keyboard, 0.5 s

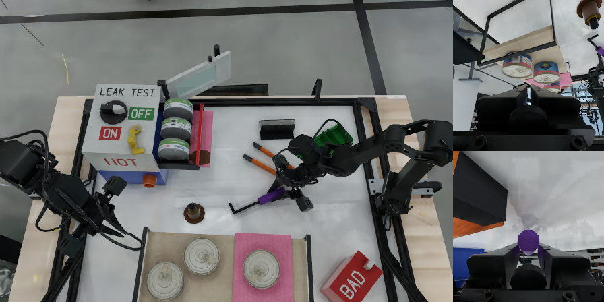R 131 1004 336, -72 61 -33, 41 0 -91, 22. L -236 767 172, 60 71 -36, 49 2 87, 0. Camera 1034, -1 90 43, 100 1 0

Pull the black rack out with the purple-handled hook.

R> f9 x22
